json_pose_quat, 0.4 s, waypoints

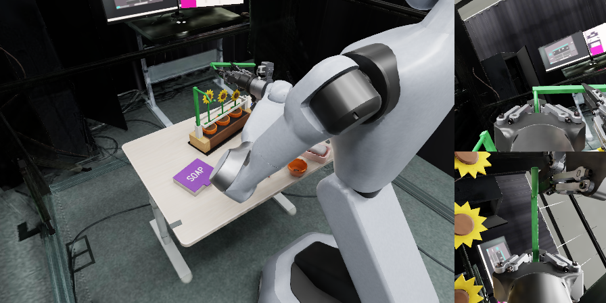R 673 -21 295, 85 19 49, -40 -38 83, 12. L 619 77 317, 98 21 -4, 19 -92 -33, 8. Camera -252 611 825, 62 -41 -67, -56 -83 -1
{"right": {"position": [0.673, -0.021, 0.295], "rotation": [0.438, 0.370, 0.342, 0.744], "gripper": 0.012}, "left": {"position": [0.619, 0.077, 0.317], "rotation": [0.189, -0.719, 0.047, -0.667], "gripper": 0.008}}

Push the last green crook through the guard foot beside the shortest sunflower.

{"right": {"position": [0.672, -0.022, 0.295], "rotation": [0.439, 0.368, 0.342, 0.745], "gripper": 0.000}, "left": {"rotation": [0.193, -0.718, 0.050, -0.667], "gripper": 0.023}}
